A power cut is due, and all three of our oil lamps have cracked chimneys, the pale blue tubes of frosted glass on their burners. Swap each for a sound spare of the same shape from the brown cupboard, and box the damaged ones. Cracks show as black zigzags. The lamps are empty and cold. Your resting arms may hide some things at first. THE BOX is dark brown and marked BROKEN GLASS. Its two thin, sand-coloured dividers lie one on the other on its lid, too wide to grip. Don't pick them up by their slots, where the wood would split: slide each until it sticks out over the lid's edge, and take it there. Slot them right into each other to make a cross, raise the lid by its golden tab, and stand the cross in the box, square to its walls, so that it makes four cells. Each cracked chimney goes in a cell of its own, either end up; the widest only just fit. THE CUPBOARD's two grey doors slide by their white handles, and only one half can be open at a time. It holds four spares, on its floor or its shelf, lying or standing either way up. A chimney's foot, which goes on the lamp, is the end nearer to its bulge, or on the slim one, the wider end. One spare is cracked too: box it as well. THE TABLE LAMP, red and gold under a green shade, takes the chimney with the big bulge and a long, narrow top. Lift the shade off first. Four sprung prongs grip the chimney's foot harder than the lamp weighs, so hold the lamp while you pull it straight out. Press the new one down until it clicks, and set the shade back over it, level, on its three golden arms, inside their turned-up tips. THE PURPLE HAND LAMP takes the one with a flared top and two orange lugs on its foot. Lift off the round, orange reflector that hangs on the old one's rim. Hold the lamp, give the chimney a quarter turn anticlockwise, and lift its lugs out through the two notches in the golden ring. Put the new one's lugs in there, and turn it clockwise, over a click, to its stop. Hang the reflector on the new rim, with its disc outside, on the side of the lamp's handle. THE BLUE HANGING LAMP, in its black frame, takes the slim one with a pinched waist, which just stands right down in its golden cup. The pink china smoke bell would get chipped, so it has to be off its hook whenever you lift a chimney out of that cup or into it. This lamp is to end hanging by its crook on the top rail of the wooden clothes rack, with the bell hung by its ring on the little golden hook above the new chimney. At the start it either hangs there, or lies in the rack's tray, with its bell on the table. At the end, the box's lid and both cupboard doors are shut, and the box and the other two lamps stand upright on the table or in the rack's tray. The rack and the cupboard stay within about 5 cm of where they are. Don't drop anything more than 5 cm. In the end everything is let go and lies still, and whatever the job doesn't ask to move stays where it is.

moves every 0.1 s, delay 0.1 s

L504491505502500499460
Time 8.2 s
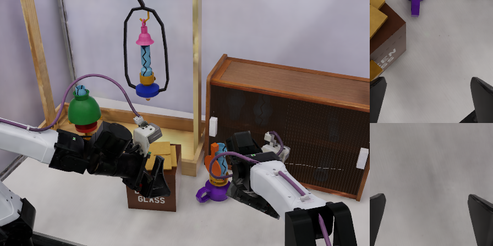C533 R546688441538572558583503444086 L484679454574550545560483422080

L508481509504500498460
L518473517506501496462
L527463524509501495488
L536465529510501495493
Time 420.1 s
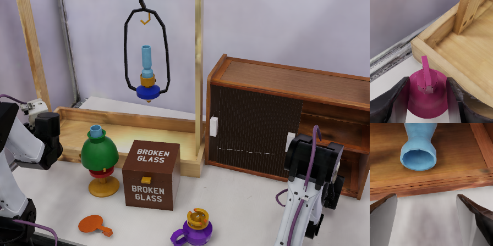C533 R598709484545512588589504454062 L385688518449523583585497553036

L499491499496499501490
L498497499497498500490
L498496500
L499493502
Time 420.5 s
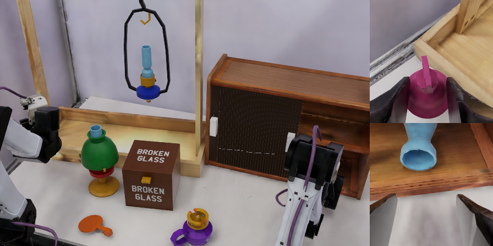C533 R598709484545512588589504454062 L385688517448527581585501553036

L499491503
L499490503503498499490
L498490502503498499490
L498493501
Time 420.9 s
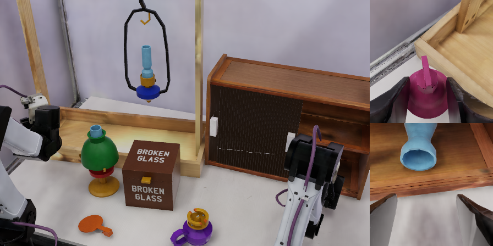C533 R598709484545512588589504454062 L385687518448526581584500554036

L499496500
hold
hold
hold
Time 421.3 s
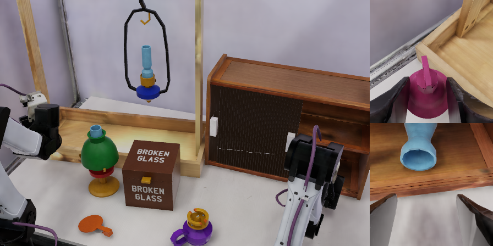C533 R598709484545512588589504454062 L385686518447525581584499555036

hold
L510487505500506501490
L521472510501512502490
L535456515502518502490
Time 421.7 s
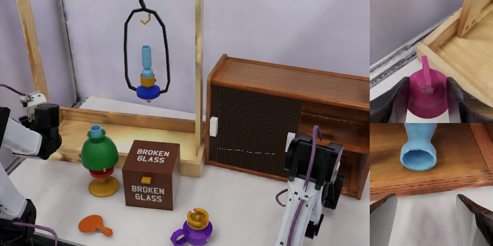C533 R598709484545512588589504454062 L387681519450524583585498552036

L547447518502523503490
L553450515500524504490
L555458512497524505490
L557464508496523505490
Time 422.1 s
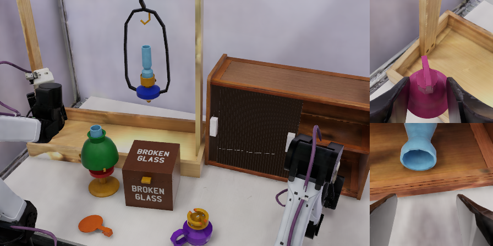C533 R598709484545512588589504454062 L400663525465517592593494537036

L558465505496523505490
L559464502497523505490
L559463501498522504490
L559463499498522504490
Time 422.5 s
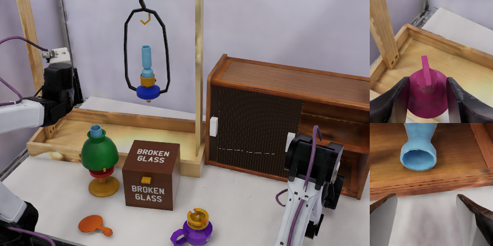C533 R598709484545512588589504454062 L419646527486515598599493515036

L559464498498522505490
L559466496498522506490
L558467495497522506490
L557466494498522507490
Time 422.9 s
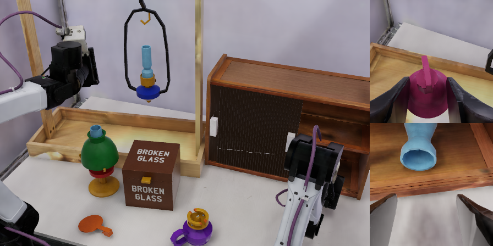C533 R598709484545512588589504454062 L435630526504512599600492496036

L556464493498522507490
L555465494498521508490
L555467495498520509490
L551475500498516509490
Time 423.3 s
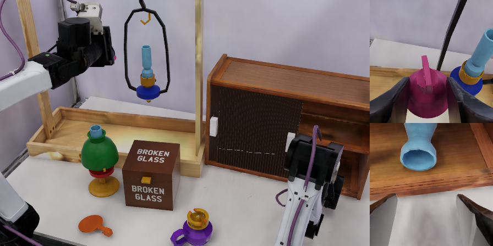C533 R598709484545512588589504454062 L451613524521509597598494479036

L546483503497514510490
L535497509497510509490
L526505513497507509490
L519512516497505507490
